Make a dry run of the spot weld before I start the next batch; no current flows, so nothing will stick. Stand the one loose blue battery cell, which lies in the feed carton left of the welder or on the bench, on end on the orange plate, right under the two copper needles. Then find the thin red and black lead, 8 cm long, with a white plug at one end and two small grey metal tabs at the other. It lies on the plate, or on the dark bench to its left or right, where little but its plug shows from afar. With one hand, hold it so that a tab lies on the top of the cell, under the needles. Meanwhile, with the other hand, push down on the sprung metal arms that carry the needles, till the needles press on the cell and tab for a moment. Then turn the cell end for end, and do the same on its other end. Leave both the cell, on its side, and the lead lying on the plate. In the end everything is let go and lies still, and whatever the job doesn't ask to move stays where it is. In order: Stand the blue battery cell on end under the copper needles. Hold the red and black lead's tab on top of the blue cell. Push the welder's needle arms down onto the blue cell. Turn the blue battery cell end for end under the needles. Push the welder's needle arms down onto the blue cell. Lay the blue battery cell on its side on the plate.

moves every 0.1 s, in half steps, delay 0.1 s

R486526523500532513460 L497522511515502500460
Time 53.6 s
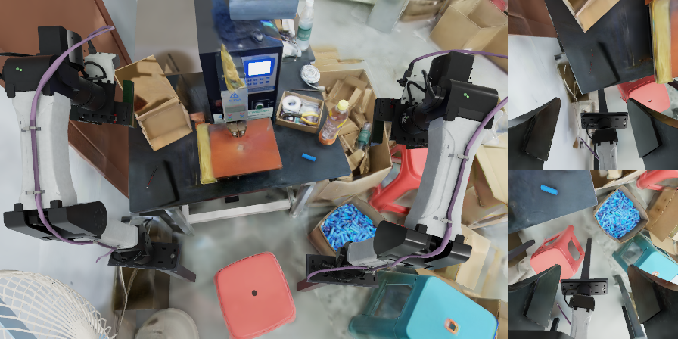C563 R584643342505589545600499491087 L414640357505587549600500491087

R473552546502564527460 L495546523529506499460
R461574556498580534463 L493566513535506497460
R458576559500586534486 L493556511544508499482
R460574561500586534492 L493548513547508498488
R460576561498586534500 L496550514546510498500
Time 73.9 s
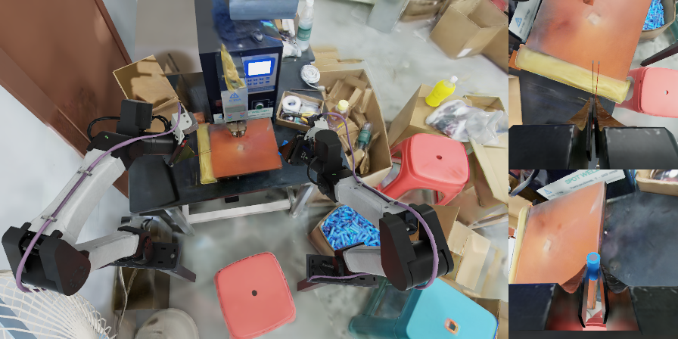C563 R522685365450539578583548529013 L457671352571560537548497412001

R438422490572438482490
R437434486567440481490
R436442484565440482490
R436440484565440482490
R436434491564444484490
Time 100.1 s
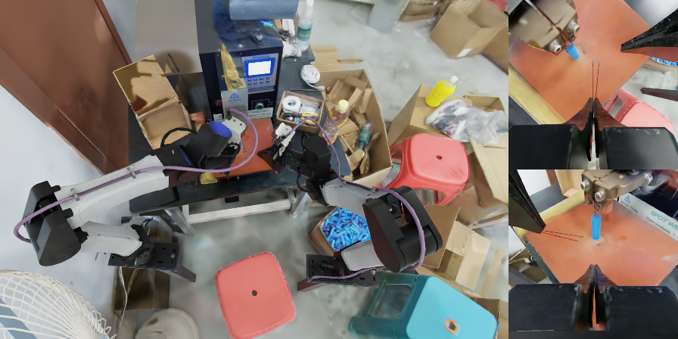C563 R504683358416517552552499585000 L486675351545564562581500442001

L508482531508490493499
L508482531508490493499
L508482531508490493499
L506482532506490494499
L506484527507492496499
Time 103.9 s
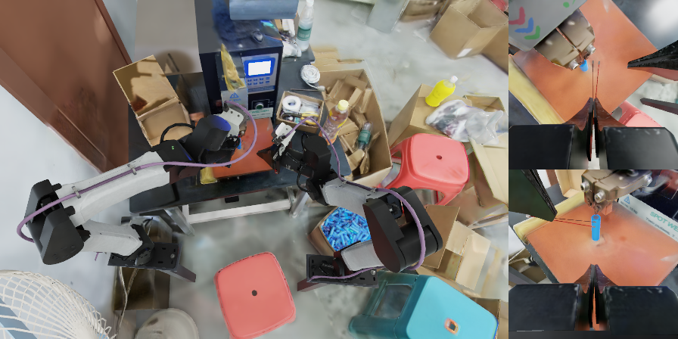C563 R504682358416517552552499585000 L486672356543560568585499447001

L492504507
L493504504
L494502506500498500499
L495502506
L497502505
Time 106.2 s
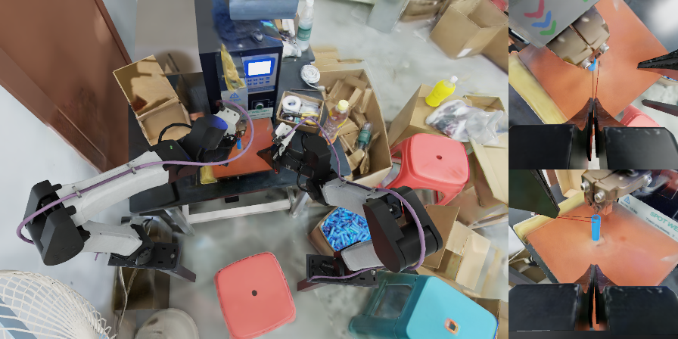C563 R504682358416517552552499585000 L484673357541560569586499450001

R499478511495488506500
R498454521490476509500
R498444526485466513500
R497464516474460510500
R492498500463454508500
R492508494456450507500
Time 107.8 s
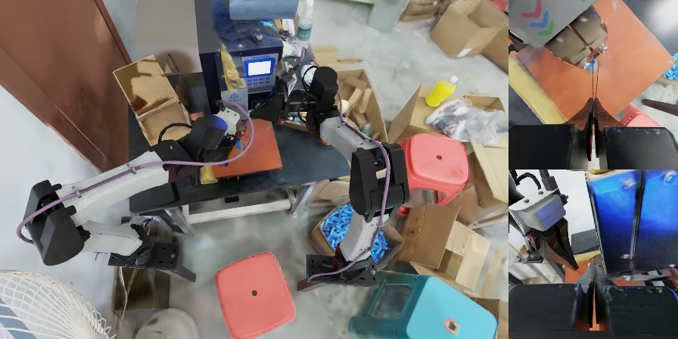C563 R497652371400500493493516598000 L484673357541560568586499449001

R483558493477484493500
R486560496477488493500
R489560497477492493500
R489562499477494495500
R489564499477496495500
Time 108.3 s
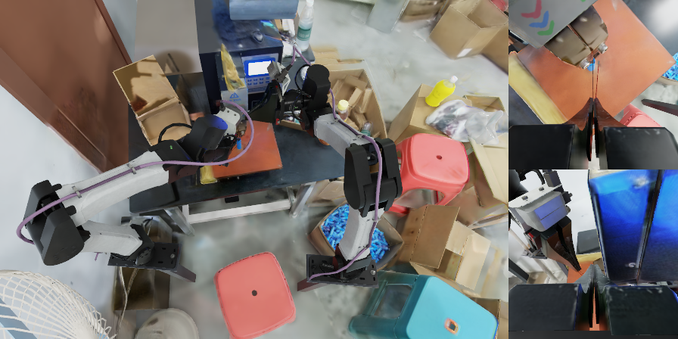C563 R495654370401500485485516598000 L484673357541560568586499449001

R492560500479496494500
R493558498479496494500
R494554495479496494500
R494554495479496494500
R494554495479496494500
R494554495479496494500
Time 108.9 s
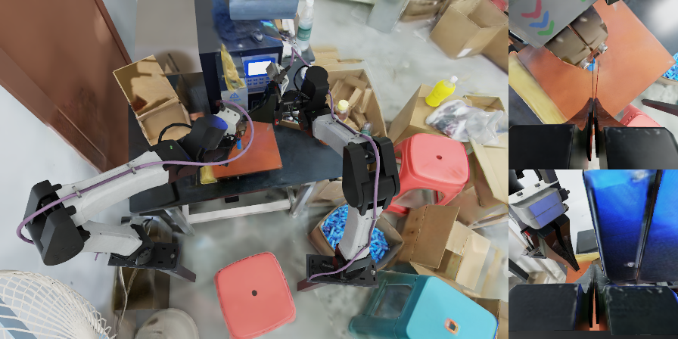C563 R494655371401500484485516597000 L484673357541560568586499449001

R497548497479498494500
R498536494484498495500
R501518496489500497500
R501508496493500498500
R501504497
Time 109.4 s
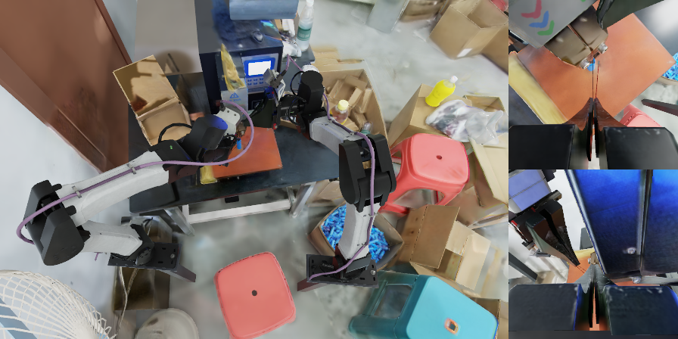C563 R493661370401501483484525596000 L484673357541560568586499449001

hold
hold
hold
R500506500
R500512500
R500534500493500498500
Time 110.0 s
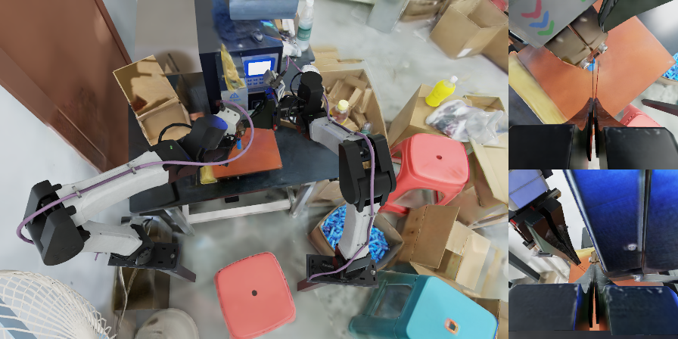C563 R493662370401501483484527595000 L484673357541560568586499449001

R500552500486500496500
R502568499479500494500
R501584497472502492500
R501586497470502491500
R503596497463504489500
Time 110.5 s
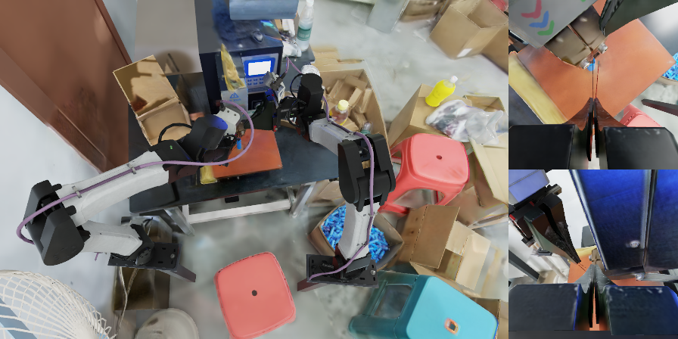C563 R494663370402501482483525595000 L484673357541560568586499449001

R503606495458504486500
R503610495456504487500
R505612494453504485500
R504614492452504486500
R504610492453504485500
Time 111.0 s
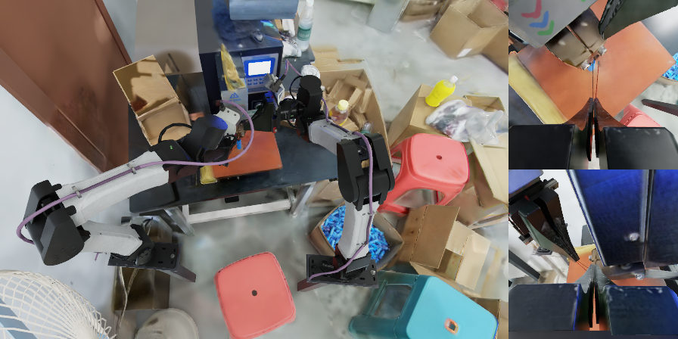C563 R494665370402501483483526595000 L484673357541560568586499449001

R505614490451504484500
R505620490448504483500
R505624490447504483500
R507628487442504483500
R507628487442504483500
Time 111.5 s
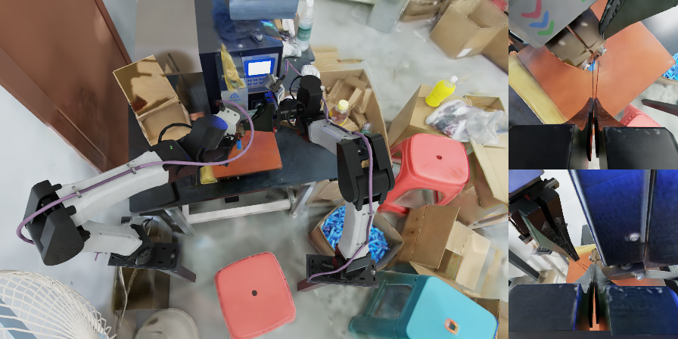C563 R494665370402501482483525595000 L484673357541560568586499449001

R505626488444504482500
R505624490444504482500
R505624490444504482500
R507628487444504482500
R507628487444504482500
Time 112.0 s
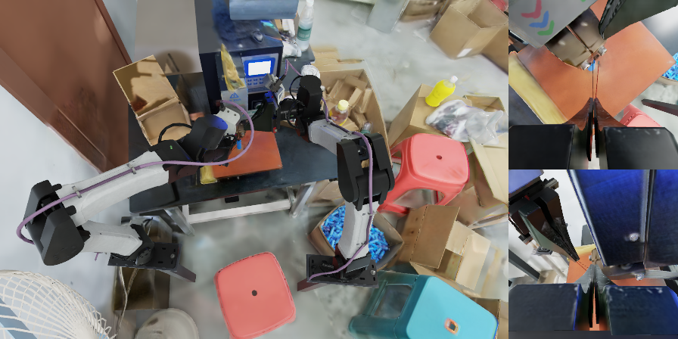C563 R494665370402501482483526595000 L484673357541560568586499449001

R507628487444504482500
R507628487444504482500
R504598492456504487500
R503568495470502491500
R503568495470502491500
R502538499481502493500
R499510503493502498500
R499510503493502498500
R499486503496502499500
R499464503497504499500
R507462502
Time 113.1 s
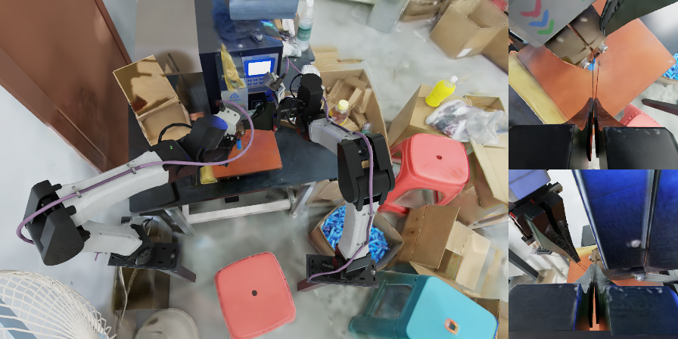C563 R494663370402501481482524595000 L484673357541561568586499449001

R515458502
R532458501503514501500 L500498500
R544458501507526502500 L500494500
R559458500509536501500 L500492500
R565458507513544502500 L501488502
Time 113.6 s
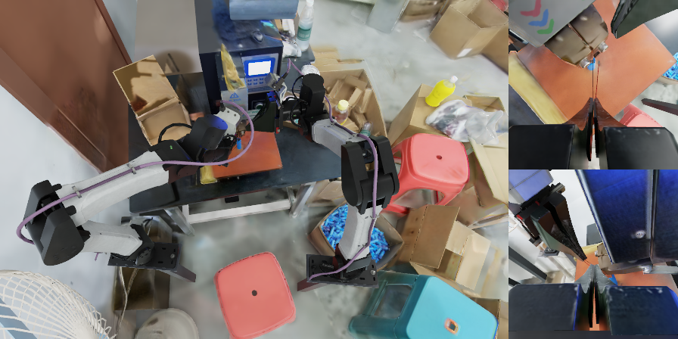C563 R497663367401502485486532594000 L484674357541561568586499449001

R545472509523548499538 L501486502
R525492505532550494538 L503486503
R505512503539552490527 L503490501
R497526503539554485500 L503490501
R488540502541554485500 L503490503
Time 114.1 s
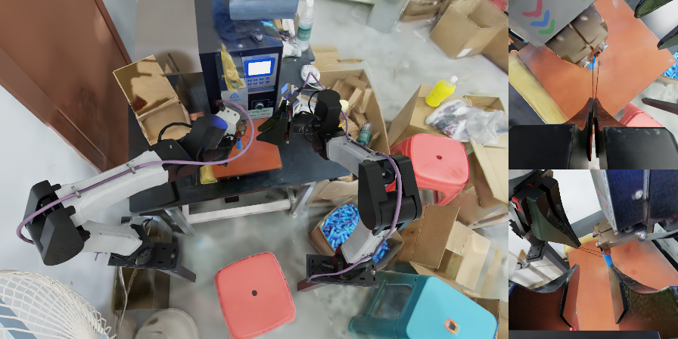C563 R503667364401506511512527595038 L484673357541561568586499449001

R487542506543556484500 L503490503
R498514520541544489500 L503492503
R501494529544542493500 L501496502
R502480533547540496500
R501484523545538496500
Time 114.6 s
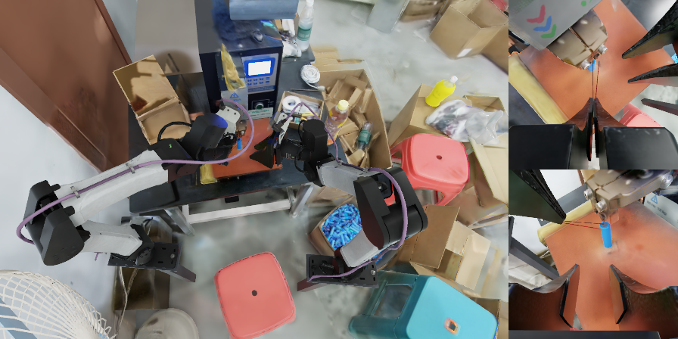C563 R500683360408518533536517592038 L484672357541561568586499449001

R498474520540530500500
R496456535539524504500
R494454540532518507500
R489456539527514506500
R488464535523510507500
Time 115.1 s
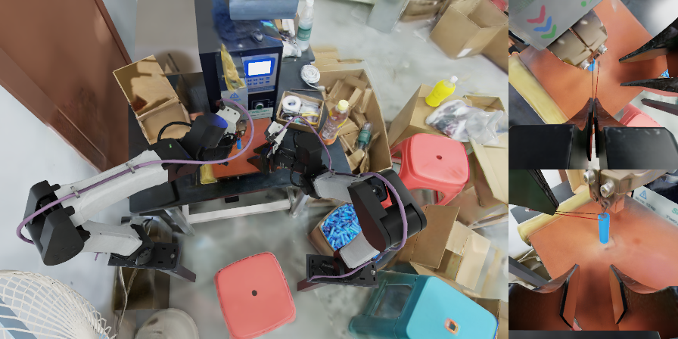C563 R498687359412518545546507588038 L484672357541561568586499449001

R486466534523508505500
R486464536521508506500
R484466536519508507500
R486466534519506507500
R491466530516506505500
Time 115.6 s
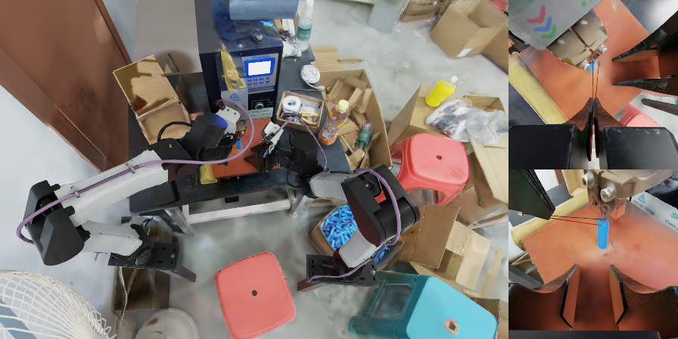C563 R495688361413517546547504588038 L484672357541561568586499449001

R496466526516506505500
R498466526514506504500
R498466526514506504500
R498466526514506504500
R498468521514506504500
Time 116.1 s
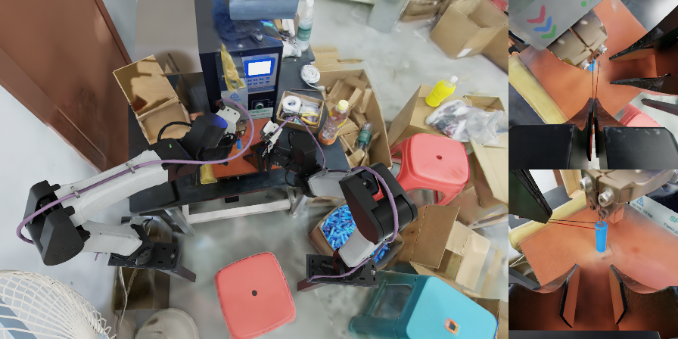C563 R495688363413516547548503588038 L484672357541561568586499449001

R498474515512504505500
R499480509509502503500
R497484505508500504500
R499488503
R498494501
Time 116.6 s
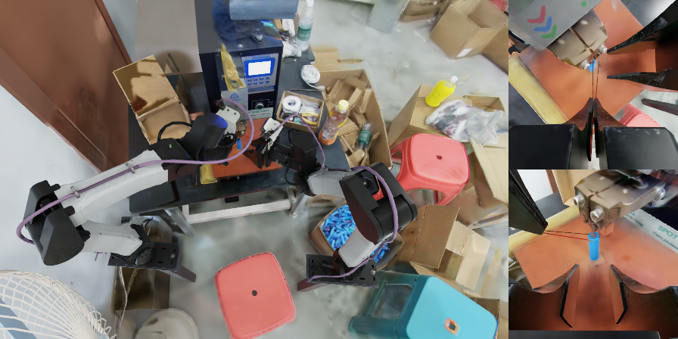C563 R495685365414512549550500587038 L484672357541561568586499449001

hold
hold
hold
hold
R489504504
R480506509
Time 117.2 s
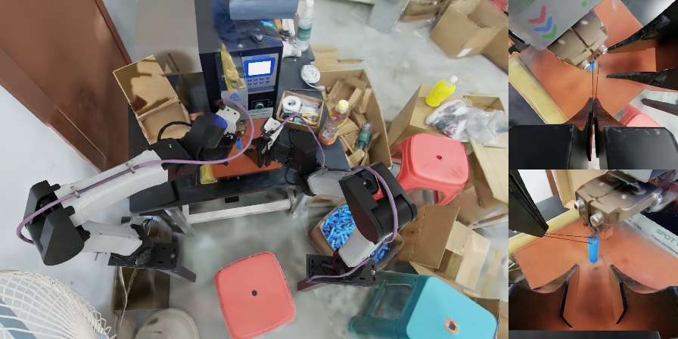C563 R494684365414511550550499587038 L484672357541561568586499449001

R474508512
R482504510
R488502508
R488500510
R487502511
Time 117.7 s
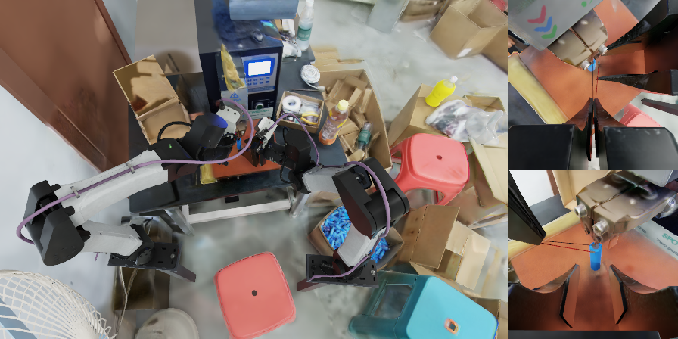C563 R490686367413511548549499587038 L484672357541561568586499449001

R484504509
R486504509
R488502508
R494502506
R497502505
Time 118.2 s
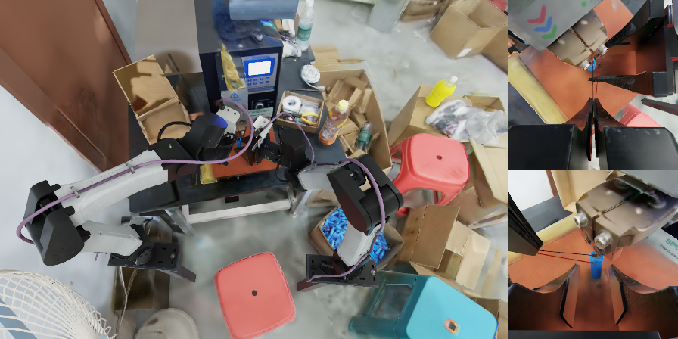C563 R487686368413511548549498587038 L484672357541561568586499449001

hold
hold
R501500502498502501462
R500500500498502501462
R500500500498502501481
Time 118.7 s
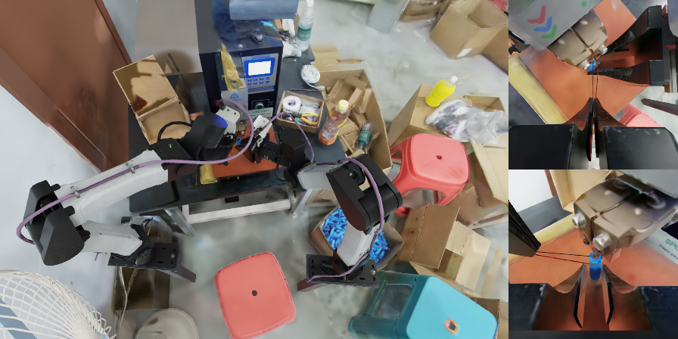C563 R487686369414511549549498587016 L484672357541561568586499449001

R500500500498502501488
R500500500498500501488
R500500500498500501488
hold
hold
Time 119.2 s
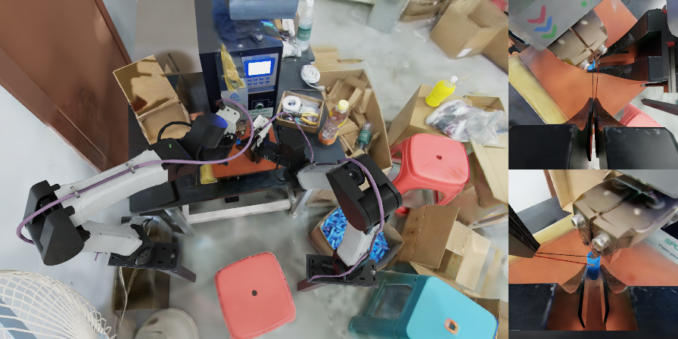C563 R487686369414512550550499587013 L484672357541561568586499449001

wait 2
R500496500 L489500487499498503499
R500494500 L479502473497496503499
R513494489 L467492448499498503499
R526496477499496498490 L458490427499498503499
R552492459494496495490 L455512430495526506499
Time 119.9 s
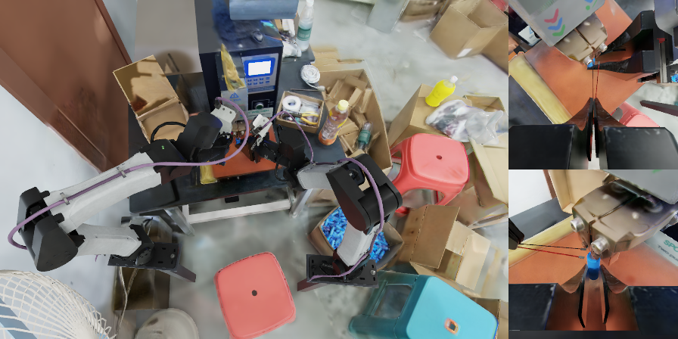C563 R487686369414511550550499587013 L482667354543557569586498448001

R573486437489494493490 L456536447493552511499
R579496431492478467490 L449556470490562516499
R570516430494462441490 L449560476490568516499
R558528431494454427490 L450556476492568513499
R552526431492450423490 L450548476492568509499
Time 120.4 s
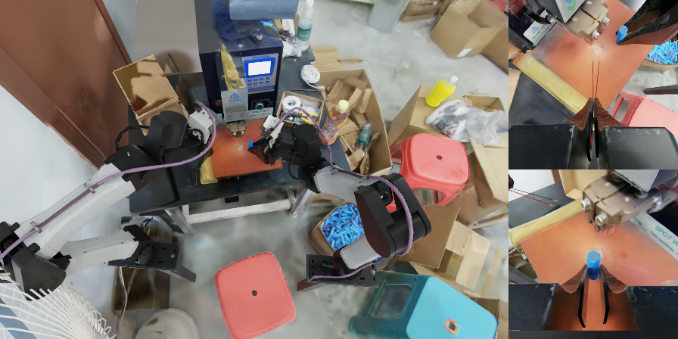C563 R498682363414524544544493590013 L470665351557556560572500431001

R558522431492452421490 L455546476492558507499
R563520432490456421490 L462544478489550504499
R566518435489458419490 L478540477487538504499
R567524439489462418490 L488536481486530502499
R566538444486464414490 L495526485487522500499
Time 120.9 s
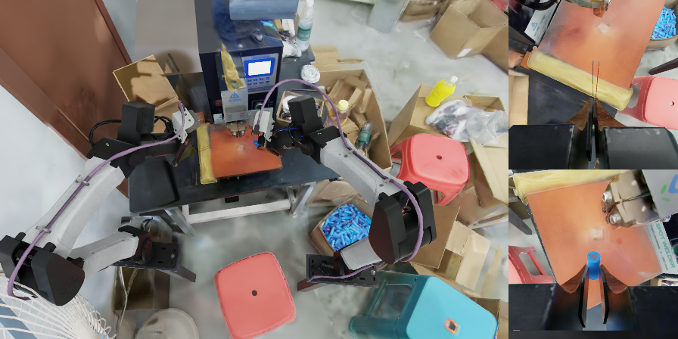C563 R505675361423558528516475595013 L459668353567558546555502416001

R564548442483466411490 L494520489489516499499
R564548444483466411490 L501520489487510500499
R566542450483466413490 L504522486487508500499
R565540454485466412490 L508522485485508500499
R565538459486466414490 L506522486485506500499
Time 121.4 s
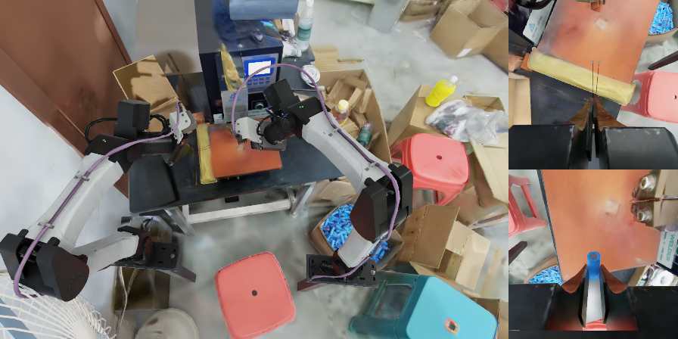C563 R510676359453587516485474596013 L457669353569558542550503414001

R559540461486464416490 L506522486485506500499
R558540463484462417490 L506522486485504498499
R551538467485466427490 L505520488487504500499
R547534469485470438490 L503512491491502499499
R544526467485478452490 L503508495
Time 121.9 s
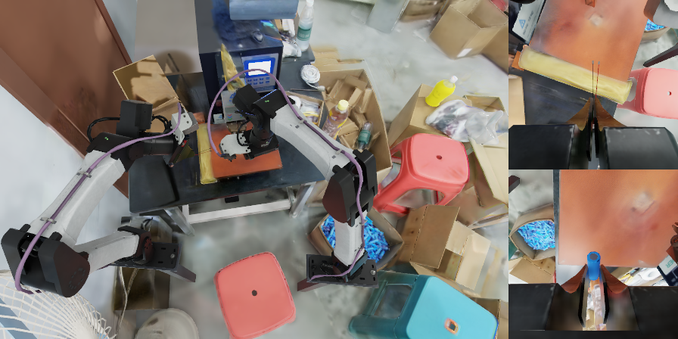C563 R511681359489599511458486590013 L457671352570560538549499413001

R541518470485482461490 L501504497
R537512472486486469490
R533512471485488473490
R531522471485490478490
R528530475486492481490
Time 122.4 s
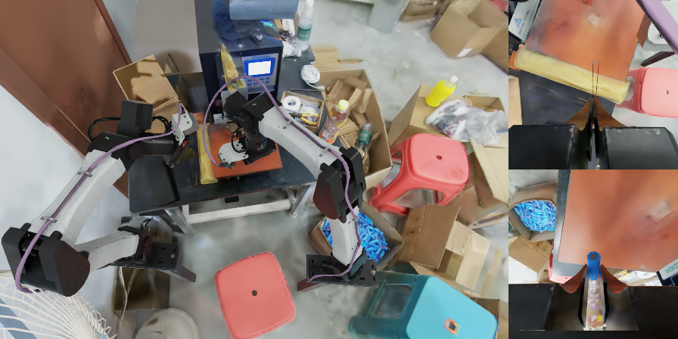C563 R512684359501599510450492586013 L458671352571560537548498412001

R530534474486494483490
R531538471486494483490
R531538471486494483490
R527530473487494485490
R526524475487496485490
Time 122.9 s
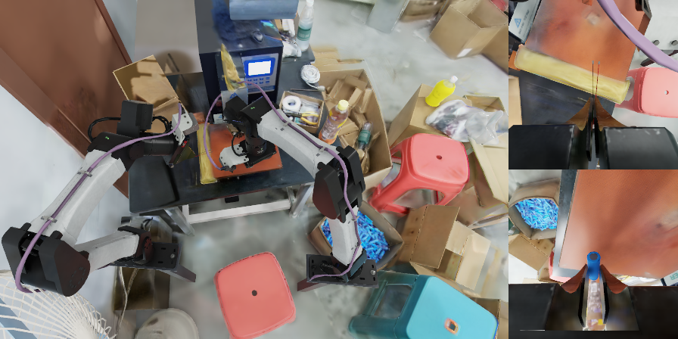C563 R512687359503600509449494586013 L458671352571560537548497412001

R527522473487496485490
R527520473487496485490
R529520472487496485490
R528520470487496485490
R528520470487496485490
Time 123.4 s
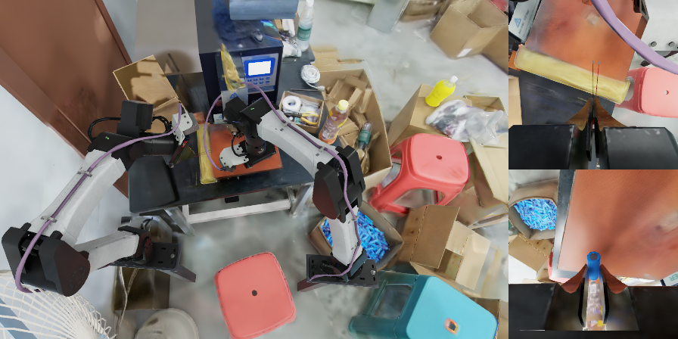C563 R512688359503600510449493586013 L458671352571560537548497412001

R528518470487496485490
R524510476488496487490
R519504481491496490490
R516502484491498492490
R513502488494498494490
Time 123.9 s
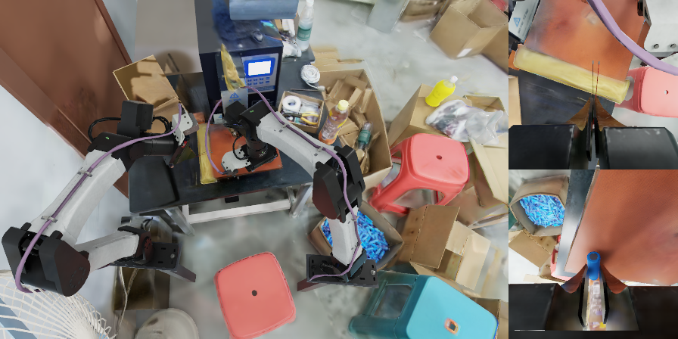C563 R514690357507600506448499585013 L458671351571560537548497412001

R508502491494500495490
R505502496
hold
hold
R497502503
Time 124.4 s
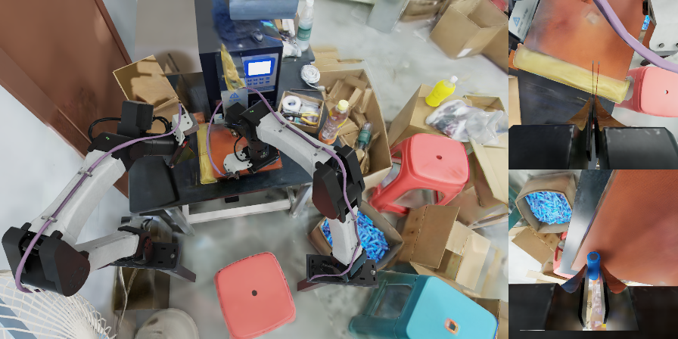C563 R516690355510599503447503585013 L458671351571560537548497412001

R497500503
R497500503
R497500503
R497500503
R497500503
R497500503
R497500503
R497500503
R497500503
R497500503
R497500503
R497500503503500501524
R497500503503500501524
R497500503503500501520
